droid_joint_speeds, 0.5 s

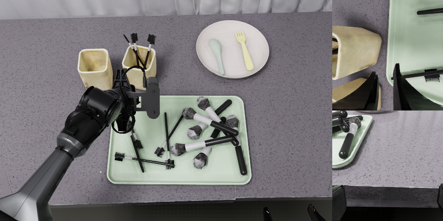R joints 4 0 2 2 22 2, 177 -280 35, 94 7 -33, 6 -100 -3, 100. L joints -27 103 -96 9 52 63, 441 100 118, 57 -14 -81, -82 0 -58, 21. Camera 8 -2 857, 47 1 -88, 1 -100 -1

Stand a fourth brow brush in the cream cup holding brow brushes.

[0.00, 0.00, 0.00, 0.00, 0.00, 0.00, 0.00, -0.21, 0.05, 0.06, 0.39, 0.19, 0.66, 0.78]
